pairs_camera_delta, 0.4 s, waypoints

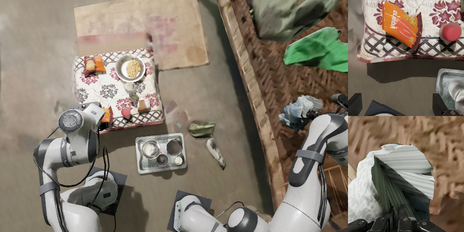R 600 3 888, 1 -13 99, 88 48 5, 11. L -364 64 941, -15 14 98, 97 -19 18, 88. Camera 1386, 15 -13 -98

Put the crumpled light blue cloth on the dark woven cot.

R: position x=+79 y=+20 z=+68 rotation rx=+1.5 ry=+4.0 rz=+15.4 grip=-11 | L: position x=+0 y=+0 z=+0 rotation rx=-0.1 ry=+0.0 rz=+0.0
